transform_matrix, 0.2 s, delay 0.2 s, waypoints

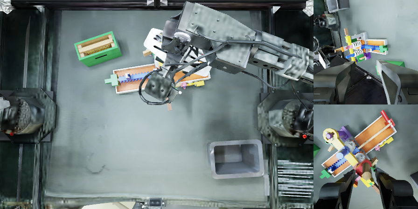R 139 -54 224, -1 0 -100, -46 -89 0, 36. L 18 311 334, 1 -71 -70, 4 70 -71, 35. Camera -5 -7 717, 7 1 -100, 1 -100 0
right matrix: 0.887 -0.461 -0.008 0.139 -0.461 -0.887 -0.001 -0.054 -0.007 0.005 -1.000 0.224; gripper: 0.036
left matrix: -0.999 0.035 0.007 0.018 0.020 0.700 -0.714 0.311 -0.030 -0.713 -0.700 0.334; gripper: 0.035

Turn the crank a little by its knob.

right matrix: 0.887 -0.462 -0.010 0.138 -0.462 -0.887 -0.002 -0.055 -0.008 0.006 -1.000 0.225; gripper: 0.029
left matrix: -0.999 0.035 0.000 0.015 0.026 0.728 -0.685 0.303 -0.025 -0.685 -0.728 0.327
